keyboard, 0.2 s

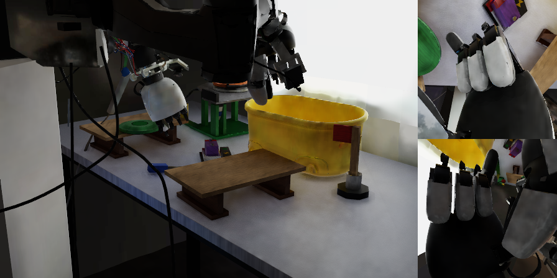R 115 226 999, -32 94 14, -38 1 -92, 39, tips 33 106 75, 35 42 81, 22 77 10, 38 76 -3, 52 74 -17. L -121 333 1241, -37 70 61, 50 71 -50, 38, tips 32 -100 75, 33 -36 77, 21 -71 12, 36 -70 -1, 51 -70 -13. Camera 438, 0 30 95, 100 0 0

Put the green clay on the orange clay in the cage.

R> z7 L> d1 f5 w2 i4 q1 j6 z6
